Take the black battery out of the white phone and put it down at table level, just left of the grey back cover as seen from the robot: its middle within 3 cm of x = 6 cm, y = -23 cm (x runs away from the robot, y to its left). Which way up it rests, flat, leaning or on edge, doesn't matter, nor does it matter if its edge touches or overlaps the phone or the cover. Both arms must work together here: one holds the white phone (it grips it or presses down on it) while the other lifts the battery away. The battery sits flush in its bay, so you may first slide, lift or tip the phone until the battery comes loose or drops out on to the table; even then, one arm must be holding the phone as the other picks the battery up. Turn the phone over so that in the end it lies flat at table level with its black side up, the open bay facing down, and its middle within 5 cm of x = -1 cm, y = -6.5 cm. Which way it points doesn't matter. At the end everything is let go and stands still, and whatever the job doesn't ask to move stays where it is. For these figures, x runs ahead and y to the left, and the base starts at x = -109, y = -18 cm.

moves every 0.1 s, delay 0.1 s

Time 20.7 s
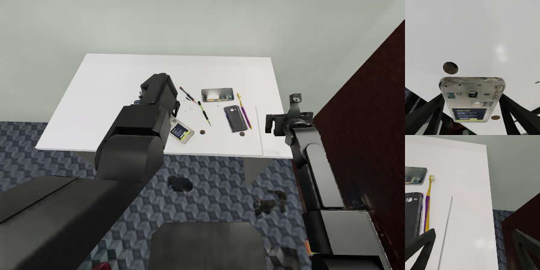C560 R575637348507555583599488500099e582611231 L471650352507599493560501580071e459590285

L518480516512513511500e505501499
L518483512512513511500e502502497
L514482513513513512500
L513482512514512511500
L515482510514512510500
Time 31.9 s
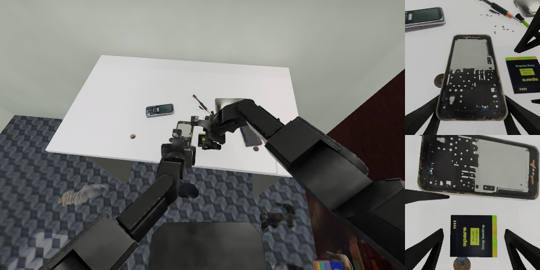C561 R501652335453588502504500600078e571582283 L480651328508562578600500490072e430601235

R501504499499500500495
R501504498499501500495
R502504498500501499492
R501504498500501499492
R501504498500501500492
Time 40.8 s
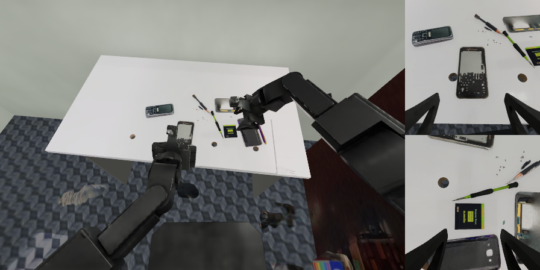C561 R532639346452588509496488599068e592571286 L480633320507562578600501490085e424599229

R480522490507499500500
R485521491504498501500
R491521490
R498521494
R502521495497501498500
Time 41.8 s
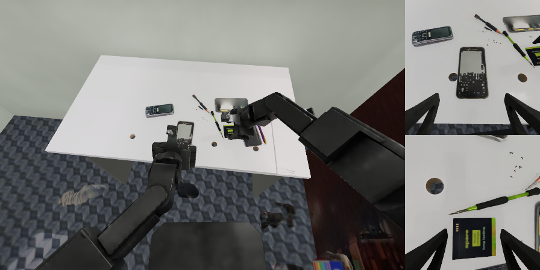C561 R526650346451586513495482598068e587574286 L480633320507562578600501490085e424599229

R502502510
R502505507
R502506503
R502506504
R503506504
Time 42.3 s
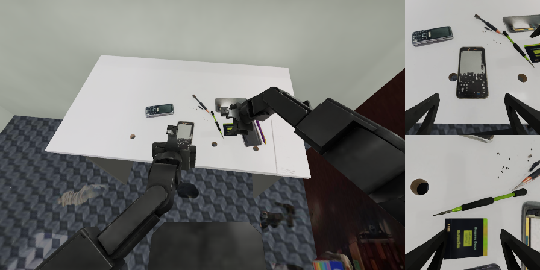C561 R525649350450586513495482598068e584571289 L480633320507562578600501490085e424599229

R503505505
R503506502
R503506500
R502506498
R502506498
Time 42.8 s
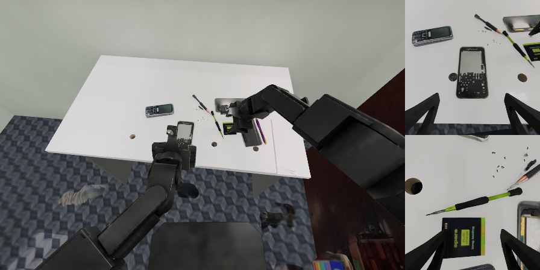C561 R526649352450586513496482598068e583570291 L480633320507562578600501490085e424599229

R501505498
R502506498
R502505498
R502505497
R502504498
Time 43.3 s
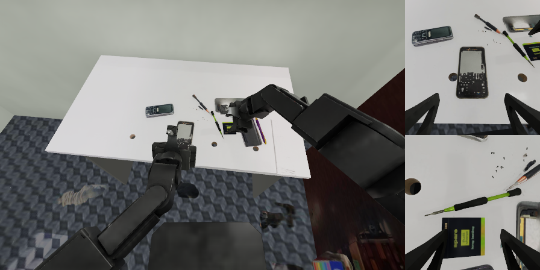C561 R525650352451586514495482598068e582570291 L480633320507562578600501490085e424599229

R502504498
R502503498
R502503498
R502503498
R502503498
R502503498
R502503498
R502503498
R502503498
R501500500
R501497502
R501491503
R501487502
R503475499
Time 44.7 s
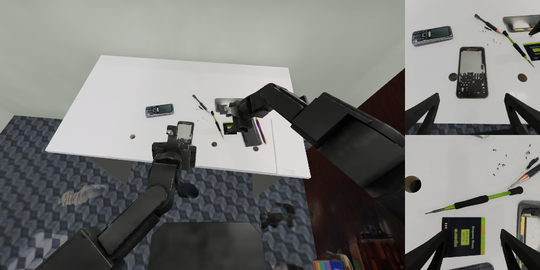C561 R526650352455588512494484599068e584570291 L480633320507562578600501490085e424599229

R504463498501500504500
R518460492502500504500
R526465484502500503500
R516478487502499503500
R503488495502499504500
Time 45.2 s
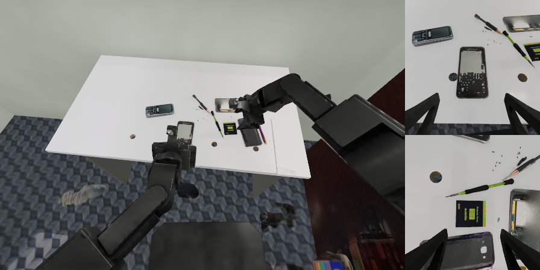C561 R536637347455589512495484599068e594570285 L480633320507562578599501490085e424599229

R494491501502499503500
R493492501502499503500
R493492500501499503500
R494493500
R495495500
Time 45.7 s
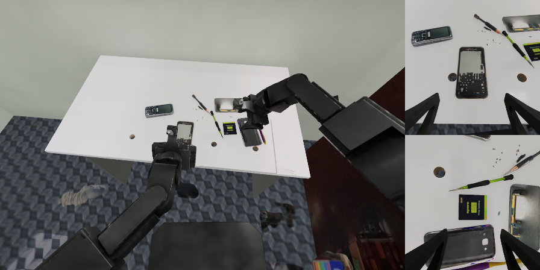C561 R535636347454588512494483598068e596570284 L480633320507562578600501490085e424599229

R497497500
R498499499
hold
hold
hold
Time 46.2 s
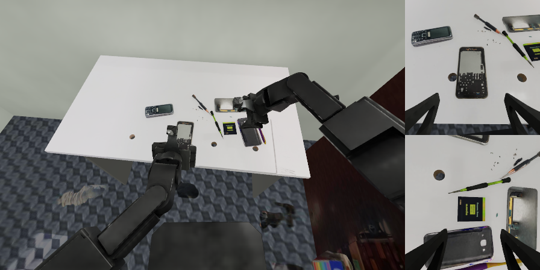C561 R535635347453587513494483598068e596570284 L480633320507562578600501490085e424599229

hold
hold
hold
hold
hold
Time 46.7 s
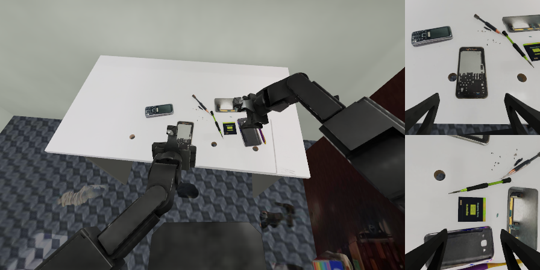C561 R535635347453587513494483598068e596570284 L480633320507562578600501490085e424599229

hold
hold
hold
hold
hold
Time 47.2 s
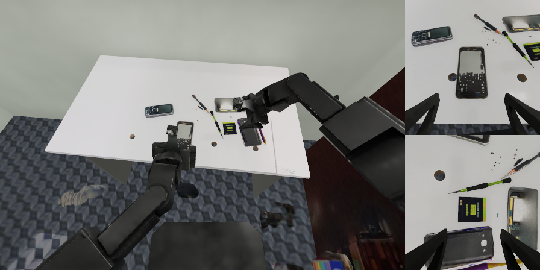C561 R535635347453587512494483598068e596570284 L480633320507562578600501490085e424599229

done
